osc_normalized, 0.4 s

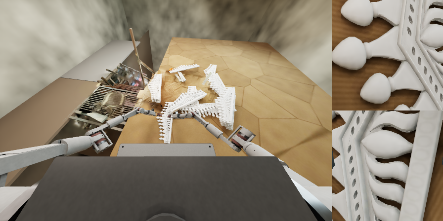R 663 -52 63, 42 45 -79, 9 -89 -46, 75. L 691 91 60, 31 -54 -79, -31 -84 45, 78. Base. Camera 114 -1 956, 59 0 -81, 0 -100 0

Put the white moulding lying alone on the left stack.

[0.006, 0.013, -0.029, -0.006, -0.015, 0.010, -0.95, -0.003, 0.011, -0.034, 0.002, -0.005, -0.007, -1.00, 0.000, 0.000, 0.000]
